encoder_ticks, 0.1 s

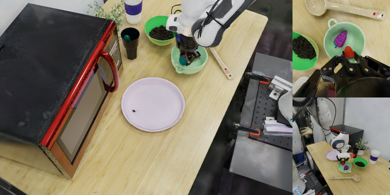R joints -6 12 0 -145 3 157 -62, 456 -57 60, -1 1 -100, -77 64 2, 39. Camera 339 714 972, 19 -50 -84, -94 -35 0
1975,2182,2043,404,2087,3834,1346,39

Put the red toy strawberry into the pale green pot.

1970,2218,2042,412,2084,3869,1332,0
